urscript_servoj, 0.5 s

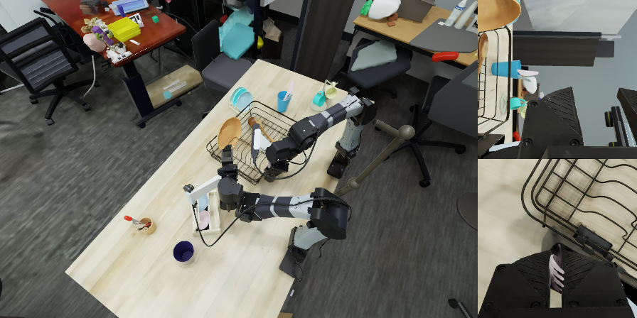R joints 59 101 88 -63 17 27, 248 52 147, 37 7 -92, 47 -87 12, 10. L joints 14 78 45 34 70 -91, 376 155 292, 56 -83 -1, 1 0 100, 47. Camera 63 583 1060, 29 -46 -84, -85 -53 0
servoj([1.0285, 1.7574, 1.5418, -1.0964, 0.2932, 0.4674]) # right
rq_move(229) # right
servoj([0.2439, 1.3631, 0.7815, 0.5903, 1.2244, -1.5845]) # left
rq_move(125) # left

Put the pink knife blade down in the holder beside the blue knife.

servoj([1.0287, 1.7572, 1.5374, -1.0924, 0.2933, 0.4675]) # right
rq_move(178) # right
rq_move(124) # left
